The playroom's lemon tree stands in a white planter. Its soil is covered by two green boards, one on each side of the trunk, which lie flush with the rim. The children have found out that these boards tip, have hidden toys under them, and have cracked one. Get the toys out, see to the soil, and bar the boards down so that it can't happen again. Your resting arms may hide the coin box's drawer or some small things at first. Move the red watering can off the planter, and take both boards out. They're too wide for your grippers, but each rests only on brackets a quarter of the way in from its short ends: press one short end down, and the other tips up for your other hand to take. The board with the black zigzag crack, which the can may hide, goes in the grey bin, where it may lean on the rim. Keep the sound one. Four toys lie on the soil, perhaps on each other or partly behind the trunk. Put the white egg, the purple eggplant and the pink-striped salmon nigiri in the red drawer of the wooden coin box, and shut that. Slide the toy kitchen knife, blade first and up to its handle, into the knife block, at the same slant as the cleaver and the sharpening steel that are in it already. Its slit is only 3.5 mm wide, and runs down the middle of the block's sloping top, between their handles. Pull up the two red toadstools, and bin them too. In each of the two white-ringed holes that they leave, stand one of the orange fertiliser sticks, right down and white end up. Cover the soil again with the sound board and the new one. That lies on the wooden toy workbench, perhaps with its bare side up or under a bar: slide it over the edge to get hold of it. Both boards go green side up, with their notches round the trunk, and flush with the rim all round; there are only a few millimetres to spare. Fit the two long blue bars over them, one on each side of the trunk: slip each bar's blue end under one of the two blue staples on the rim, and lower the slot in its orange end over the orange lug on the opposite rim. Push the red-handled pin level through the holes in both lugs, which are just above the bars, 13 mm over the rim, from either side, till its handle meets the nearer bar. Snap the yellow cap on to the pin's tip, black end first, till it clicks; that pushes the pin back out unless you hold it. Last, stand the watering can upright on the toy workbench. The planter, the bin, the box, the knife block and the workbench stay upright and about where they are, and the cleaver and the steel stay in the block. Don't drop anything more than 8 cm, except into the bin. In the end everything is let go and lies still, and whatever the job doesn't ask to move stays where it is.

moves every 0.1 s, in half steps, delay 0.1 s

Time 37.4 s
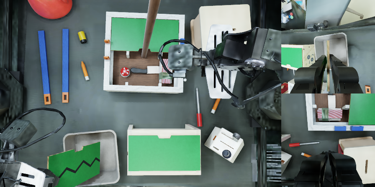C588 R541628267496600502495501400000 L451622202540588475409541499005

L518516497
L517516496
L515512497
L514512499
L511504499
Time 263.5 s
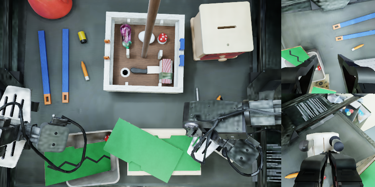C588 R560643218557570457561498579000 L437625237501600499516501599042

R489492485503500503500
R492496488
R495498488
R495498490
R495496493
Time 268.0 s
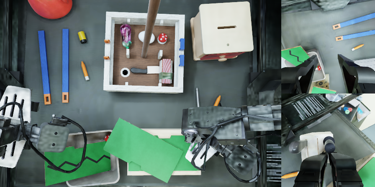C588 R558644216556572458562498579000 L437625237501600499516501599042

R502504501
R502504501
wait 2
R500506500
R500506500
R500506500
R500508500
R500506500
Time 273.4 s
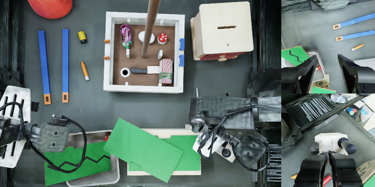C588 R563643222557571459560497580000 L437625237501600499516501599042

R505496510
R505500507
R502498504
R499496504
R499494504
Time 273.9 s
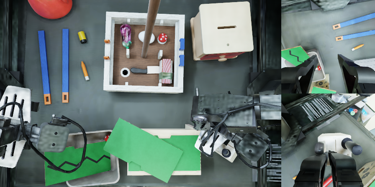C588 R565644223558571459561497580000 L437625237501600499516501599042

R499494504
R497494503
R497494503
R497494503
R496494505
R497494503
R497496503
R497496503
R497496503
R497496503
R496492505
R492488506
R493490505
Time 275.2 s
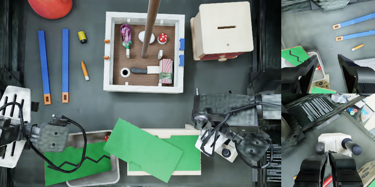C588 R565643223557571459561497579000 L437625237501600499516501599042

R492492503
R494498500
R498504499
R498504499
hold
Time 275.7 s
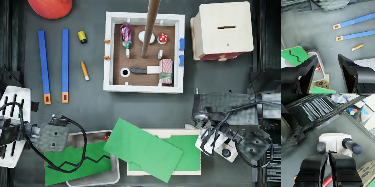C588 R564643223557571459561497579000 L437625237501600499516501599042

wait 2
R498496499
R497494497
R497494497
R496494499
R497498500
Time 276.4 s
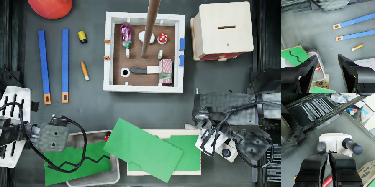C588 R565643223557571459561497579000 L437625237501600499516501599042

R497502500
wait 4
R500502500
R500506500
R500508500
R500508500
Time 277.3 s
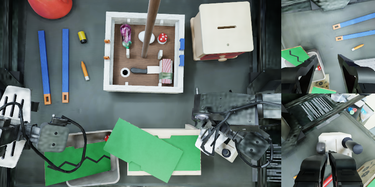C588 R564643223556572458561498579000 L437625237501600499516501599042

R500508500
R500506500
R500504500
R502504501
R500504500
R502504501
R500504500
R500504500
R502504501
R500504500
R500504500
R501504498
R500504500
R500508500
R500510500
R502512501
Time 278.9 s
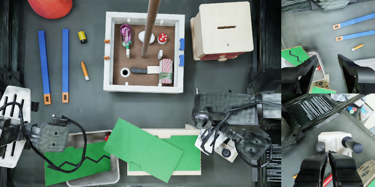C588 R564644223556572458561498579000 L437625237501600499516501599042

R502510501
R500508500
R500508500
R502508501
R502508501
R502508501
R500508500
R500508500
R502508501
R500506500
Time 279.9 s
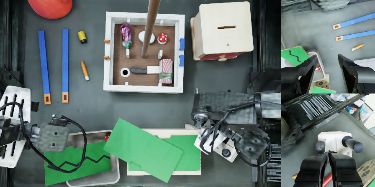C588 R564644223556572458562498579000 L437625237501600499516501599042

R502506501
R502506501
R502506501
R502506501
R502510501
R500512500
R502514501
R502516501
R502516501
R500516500
R500516500
R500516500
R500516500
R500516500
R500516500
R500516500
R500516500
R502514501
R500516500
R500516500
R500516500
R500516500
R499504502
R499494504
R501488508
R504484511
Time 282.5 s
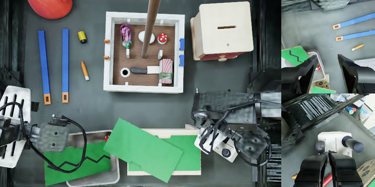C588 R564644223556571458561498579000 L437625237501600499516501599042

R505486515
R507490516
R507494516500500500500
R508496515
R510496513500498500500
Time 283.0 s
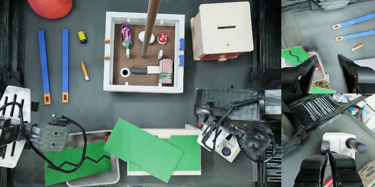C588 R566643226557571459561497579000 L437625237501600499516501599042

R507496514
R507496511
R507498511500498500500
R508500507
R507502504
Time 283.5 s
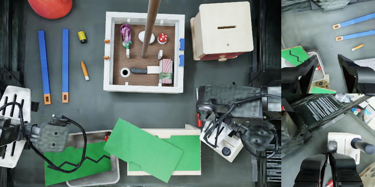C588 R567643228558571460559497580000 L437625237501600499516501599042

R504502501
hold
hold
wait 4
R499494502
R497492503
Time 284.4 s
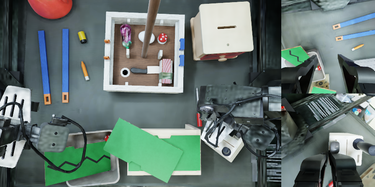C588 R568644228558571460559497581000 L437625237501600499516501599042

R496492502
R494496500
R496500499
R496504499
R496504499
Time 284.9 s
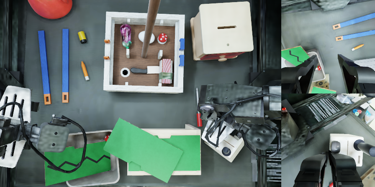C588 R569643228558571460559497581000 L437625237501600499516501599042

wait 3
R497498497
R494496498
R496496499
R496498499
R496500499
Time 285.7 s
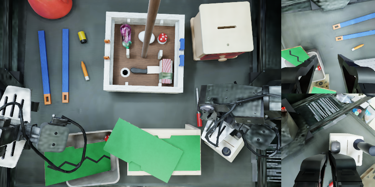C588 R568643228558571460559497581000 L437625237501600499516501599042

R498502499
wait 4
R500504500
R500508500
R500510500
R500512500
R502512501
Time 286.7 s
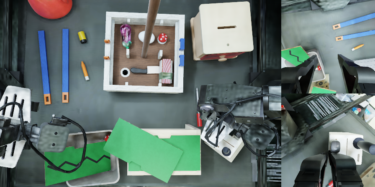C588 R568644228557572460559498580000 L437625237501600499516501599042

R502512501
R503510500
R501506498
R502506501
R503506500
R502506501
R503506500
R503506500
R502506501
R502506501
R503506500
R503506500
R503506500
R502506501
R502508501
R501510498
R503512500
R500514500
R502514501
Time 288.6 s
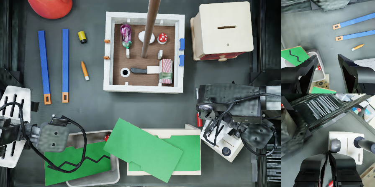C588 R568645228557571459559498580000 L437625237501600499516501599042

R502514501
R500514500
R500512500
R503512500
R501514498
R500512500
R502512501
R500512500
R500512500
R500512500
R500512500
R500512500
R502506501
R500500503
R500494503
R499490504
R499488504
R496486505
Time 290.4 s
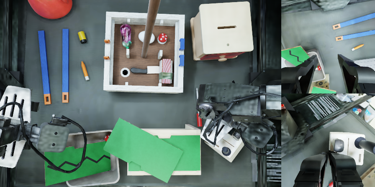C588 R568645229558571459559498581000 L437625237501600499516501599042

R496486505
R496486505
R496492505
R496496502
R497498500
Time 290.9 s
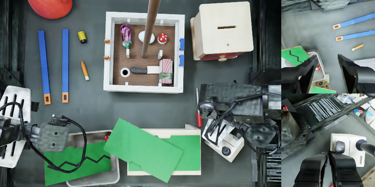C588 R569644229559570460558497581000 L437625237501600499516501599042

R497496500
R499496502
hold
hold
hold
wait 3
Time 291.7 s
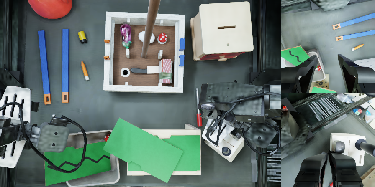C588 R569644229558571460559498581000 L437625237501600499516501599042

R497496500
R496494499
R494494500
R494496500
R496500499
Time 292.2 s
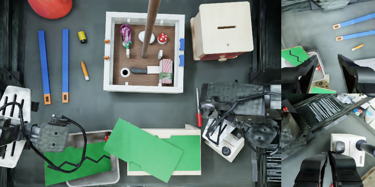C588 R569643229559570460559497581000 L437625237501600499516501599042

R497502500
R497502500
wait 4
R496498499
R494496498
R496496499
R496498499
R497500500
R500502500
hold
hold
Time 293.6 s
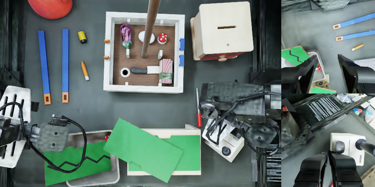C588 R569643229558571460559497581000 L437625237501600499516501599042

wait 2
R500504500
R500508500
R500510500
R503512500
R503512500
R503514500
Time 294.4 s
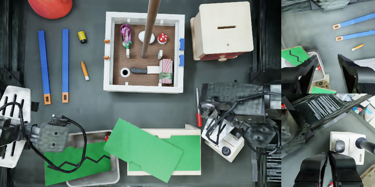C588 R569645229557572460559498580000 L437625237501600499516501599042

R503510500
R503508500
R503504500
R501504498
R503504500
R503504500
R503506500
R503504500
R501504498
R501504498
R503506500
R503504500
R503504500
R503504500
R503504500
R503508500
R501510498
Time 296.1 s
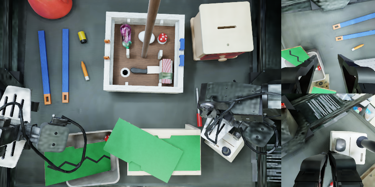C588 R569646230557572460559498580000 L437625237501600499516501599042

R501510498
R500508497
R503506497
R503504497
hold
